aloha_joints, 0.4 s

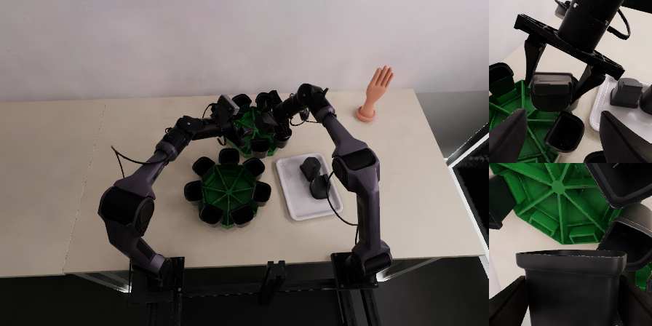R joints 19 132 -118 31 64 76, 476 -41 179, 19 54 -82, -89 -26 -38, 69. L joints -23 95 -74 -62 35 80, 399 39 270, 48 -73 -49, -85 -52 -5, 62. Camera -178 41 1010, 50 0 -86, -1 -100 -1
[-0.405, 1.662, -1.291, -1.077, 0.606, 1.404, 0.62, 0.337, 2.301, -2.055, 0.545, 1.120, 1.335, 0.69]

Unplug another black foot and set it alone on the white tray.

[-0.405, 1.662, -1.292, -1.077, 0.606, 1.404, 0.62, 0.352, 2.241, -1.941, 0.696, 1.116, 1.371, 0.52]
